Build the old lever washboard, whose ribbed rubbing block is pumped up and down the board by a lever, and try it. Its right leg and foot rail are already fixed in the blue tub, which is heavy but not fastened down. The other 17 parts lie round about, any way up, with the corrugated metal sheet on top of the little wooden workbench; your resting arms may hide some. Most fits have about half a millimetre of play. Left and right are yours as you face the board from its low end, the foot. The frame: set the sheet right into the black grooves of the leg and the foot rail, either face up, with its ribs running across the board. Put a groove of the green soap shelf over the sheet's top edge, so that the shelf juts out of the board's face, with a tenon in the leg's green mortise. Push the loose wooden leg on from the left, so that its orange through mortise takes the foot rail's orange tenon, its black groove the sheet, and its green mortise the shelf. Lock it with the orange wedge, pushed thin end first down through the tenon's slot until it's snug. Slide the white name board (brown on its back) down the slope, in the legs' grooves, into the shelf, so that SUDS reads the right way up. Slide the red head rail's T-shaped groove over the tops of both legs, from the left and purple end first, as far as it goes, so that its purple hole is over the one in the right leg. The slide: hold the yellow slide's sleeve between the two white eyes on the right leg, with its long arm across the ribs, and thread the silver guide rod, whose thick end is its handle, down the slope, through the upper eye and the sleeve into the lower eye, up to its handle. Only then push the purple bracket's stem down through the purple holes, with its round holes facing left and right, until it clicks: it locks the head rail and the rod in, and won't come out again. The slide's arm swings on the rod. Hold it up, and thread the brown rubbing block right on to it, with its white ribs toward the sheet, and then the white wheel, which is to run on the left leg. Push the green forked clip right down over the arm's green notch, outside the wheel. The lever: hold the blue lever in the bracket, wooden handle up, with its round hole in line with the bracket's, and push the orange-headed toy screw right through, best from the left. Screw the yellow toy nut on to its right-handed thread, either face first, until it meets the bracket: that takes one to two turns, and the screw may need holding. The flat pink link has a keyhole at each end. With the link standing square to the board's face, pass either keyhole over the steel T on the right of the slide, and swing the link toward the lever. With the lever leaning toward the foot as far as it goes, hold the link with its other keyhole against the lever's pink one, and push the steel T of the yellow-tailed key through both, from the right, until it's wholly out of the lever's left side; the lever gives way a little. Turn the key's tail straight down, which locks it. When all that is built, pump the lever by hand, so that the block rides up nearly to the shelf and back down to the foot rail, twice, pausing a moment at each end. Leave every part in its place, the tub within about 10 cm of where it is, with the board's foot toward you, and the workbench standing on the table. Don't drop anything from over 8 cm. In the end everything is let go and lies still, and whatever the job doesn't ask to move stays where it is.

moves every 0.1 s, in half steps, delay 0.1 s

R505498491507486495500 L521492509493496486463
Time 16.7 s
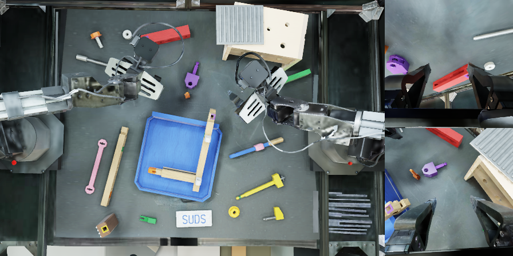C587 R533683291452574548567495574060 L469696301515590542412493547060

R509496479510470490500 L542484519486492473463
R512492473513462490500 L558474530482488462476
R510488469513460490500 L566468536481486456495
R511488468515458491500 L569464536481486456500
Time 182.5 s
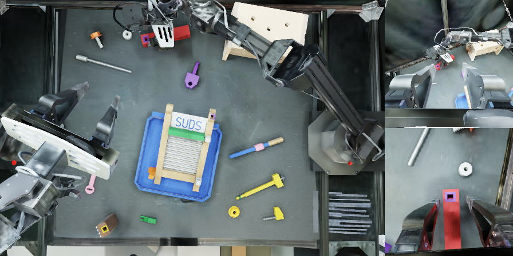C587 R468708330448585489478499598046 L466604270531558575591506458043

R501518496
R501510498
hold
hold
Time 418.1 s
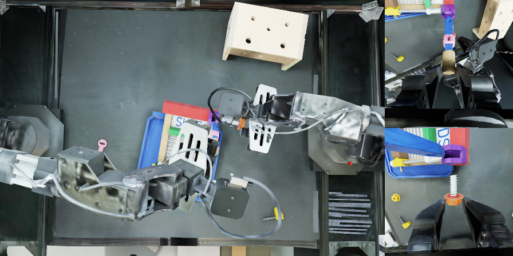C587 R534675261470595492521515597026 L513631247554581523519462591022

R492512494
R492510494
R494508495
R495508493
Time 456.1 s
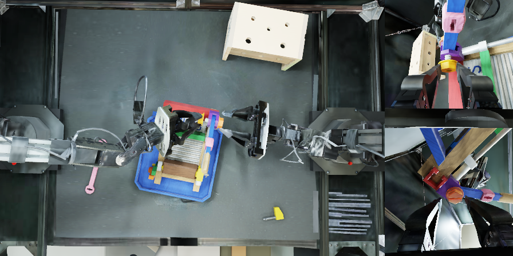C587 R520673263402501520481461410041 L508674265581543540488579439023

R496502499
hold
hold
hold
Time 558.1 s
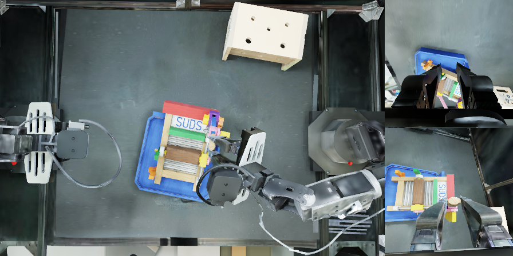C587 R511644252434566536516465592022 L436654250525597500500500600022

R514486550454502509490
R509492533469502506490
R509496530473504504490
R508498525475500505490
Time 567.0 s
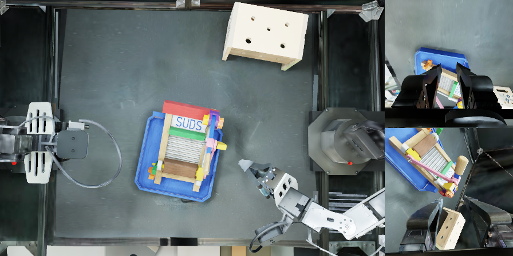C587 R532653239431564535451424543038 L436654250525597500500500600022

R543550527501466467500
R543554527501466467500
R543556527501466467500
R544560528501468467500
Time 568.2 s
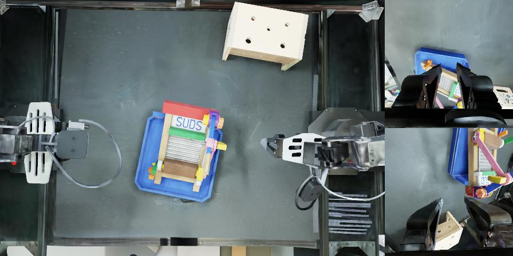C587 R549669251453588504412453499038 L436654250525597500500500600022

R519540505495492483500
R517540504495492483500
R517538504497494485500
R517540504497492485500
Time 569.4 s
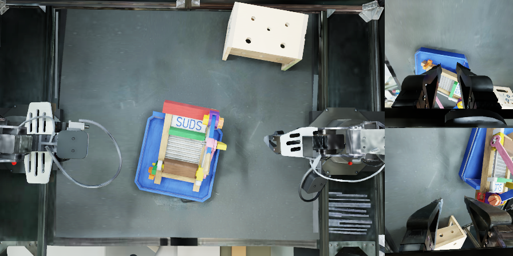C587 R553675252461592499408461492038 L436654250525597500500500600022

R503506500
hold
hold
hold
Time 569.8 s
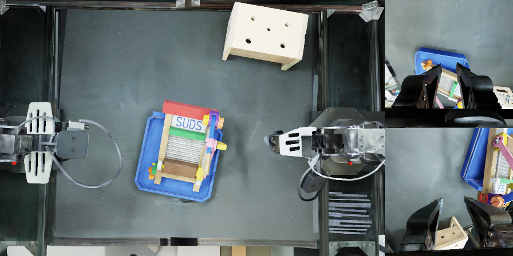C587 R553676252462592499408462493038 L436654250525597500500500600022

hold
hold
hold
hold
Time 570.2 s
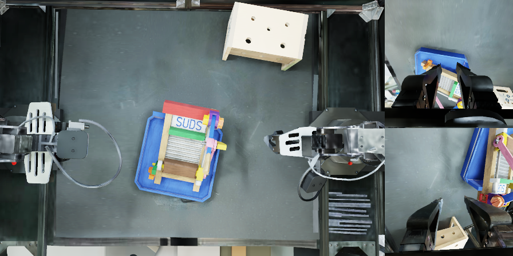C587 R553676252462592499408462493038 L436654250525597500500500600022

hold
hold
hold
hold
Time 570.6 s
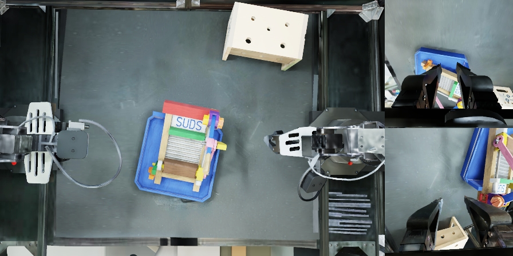C587 R553676252462592499408462493038 L436654250525597500500500600022

hold
hold
hold
hold
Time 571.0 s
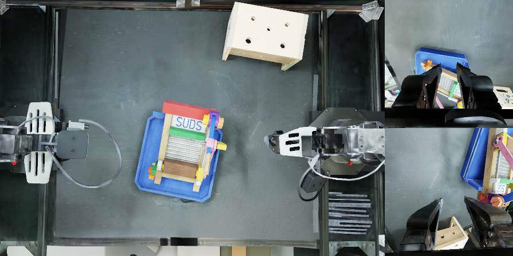C587 R553676252462592499408462493038 L436654250525597500500500600022

done
